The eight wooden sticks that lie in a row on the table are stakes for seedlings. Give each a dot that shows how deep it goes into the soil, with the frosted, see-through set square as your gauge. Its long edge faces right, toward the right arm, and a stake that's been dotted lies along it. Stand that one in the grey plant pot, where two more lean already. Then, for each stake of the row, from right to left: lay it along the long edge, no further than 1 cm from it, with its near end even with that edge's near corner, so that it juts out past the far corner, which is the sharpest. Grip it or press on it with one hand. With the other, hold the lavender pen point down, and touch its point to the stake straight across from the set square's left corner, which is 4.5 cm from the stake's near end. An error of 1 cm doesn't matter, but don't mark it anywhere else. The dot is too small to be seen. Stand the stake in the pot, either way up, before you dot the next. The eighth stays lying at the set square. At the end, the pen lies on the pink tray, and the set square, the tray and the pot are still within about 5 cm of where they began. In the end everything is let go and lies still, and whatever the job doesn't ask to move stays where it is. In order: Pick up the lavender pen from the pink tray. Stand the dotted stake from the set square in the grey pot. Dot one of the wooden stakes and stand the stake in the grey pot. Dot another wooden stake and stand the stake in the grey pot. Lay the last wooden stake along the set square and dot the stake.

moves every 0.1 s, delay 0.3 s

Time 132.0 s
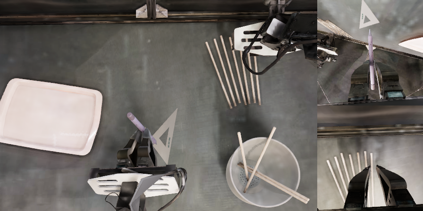C573 R557674340500593536600500501010 L493652287513550586405530497008

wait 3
R500502502
R500504505
R500504504
R500505502
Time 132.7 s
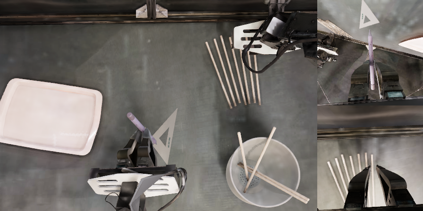C573 R557674341499593537600500500010 L493652287513550586405530497008

R500507500
R500508500
R501507499
R501504499
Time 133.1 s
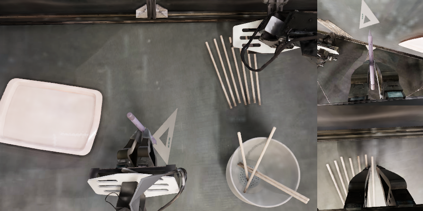C573 R557675342499593536600501500010 L493652287513550586405530497008

R501503498
R501503498
R502503497
R502503497
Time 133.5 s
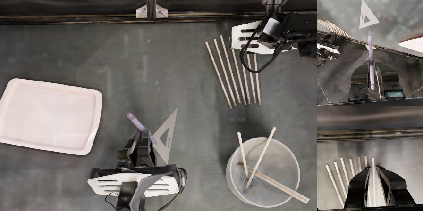C573 R556676343499593537600501501010 L493652287513550586405530497008

R502503497
R502503498
R502503498
R502503498
R502502498
R501503497
R502502498
R502502498
R502502498499500500490
R502501498499500500490
R502501497
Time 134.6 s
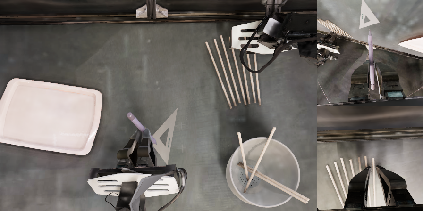C573 R556676343499593537600501500010 L493652287513550586405530497008

R502502497
R500490496
R498479494
R486477486500502500497
R471477482502503501497
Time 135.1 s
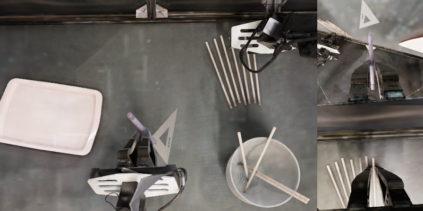C573 R556676343498593537600501501003 L493652287513550586405530497008

R462481479502502502497
R460483479503501502497
R460484479503502503497
R460487477503503502497
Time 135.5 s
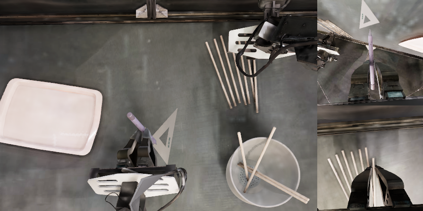C573 R553674337503594534600498496003 L493652287513550586405530497008

R472491485
R472492485502501501497 L502501502
R469492482502502501497 L504503501
R463492477502503501497 L506503502
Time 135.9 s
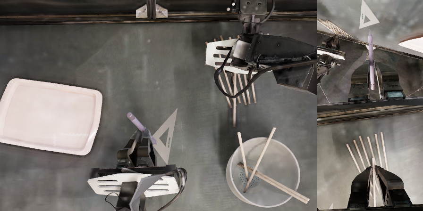C573 R542672328503594535600500491003 L493652287513550586405530497008

R471492482 L505505501
R471492483501501502497 L506507503
R469491482501502502497 L508510503
R466492479501502502497 L508510504
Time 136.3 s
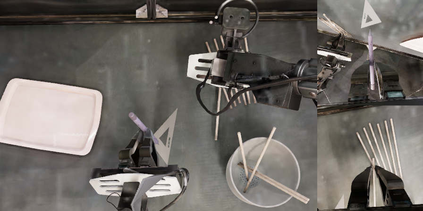C573 R535671322505593535599499487003 L494651287514550586405531497008

R470491481502501502497 L507508503
R475496487 L507508502
R478500492 L507508502
R480501495501500501497 L506508503
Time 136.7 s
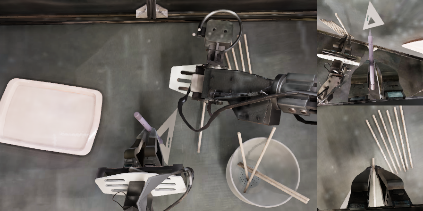C573 R526671315507593535599499483003 L496653287514550586405531497008

R482499495 L505508503
R484498495 L505507503
R485497496501500502497 L504506503
R486496496 L504507503
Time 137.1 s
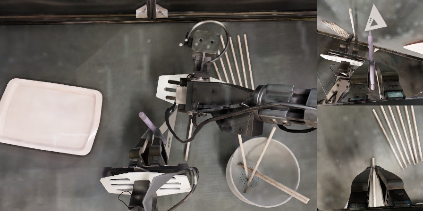C573 R521673312507593535598499482003 L498654288514550586405531497008

R486496496 L504508502
R486496496 L504507502
R487495497 L503506501
R490493498 L502505502
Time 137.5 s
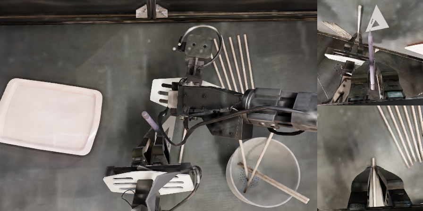C573 R518676310508593535598498481003 L499654288514550586405531497008

R492492498501500503497 L501505502
R492492498 L501505502
R493492498 L501505501
R493492498 L501504501
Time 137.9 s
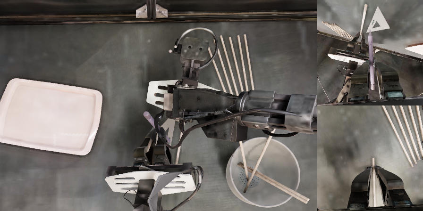C573 R516676310508593535598498481003 L500655288514550586405531497008

R493492499 L500503501
R495494500 L500502501
R496494500
R498495501
